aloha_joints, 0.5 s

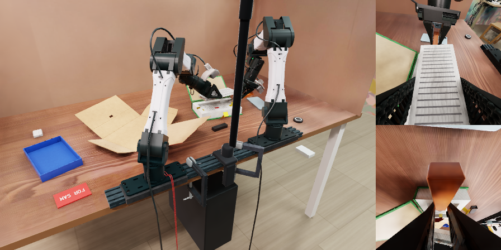R joints -27 109 76 -64 -24 71, 313 -334 66, 8 41 -91, -99 17 -1, 19. L joints -42 131 97 -22 47 39, 326 -196 100, -18 -82 -55, -98 15 11, 77. Camera -592 453 565, 76 -42 -49, -48 -88 0
[-0.735, 2.279, 1.700, -0.382, 0.820, 0.675, 0.87, -0.467, 1.911, 1.325, -1.111, -0.418, 1.233, 0.21]

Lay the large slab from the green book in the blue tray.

[-0.727, 2.193, 1.720, -0.369, 0.865, 0.688, 0.40, -0.467, 1.911, 1.325, -1.111, -0.418, 1.233, 0.00]
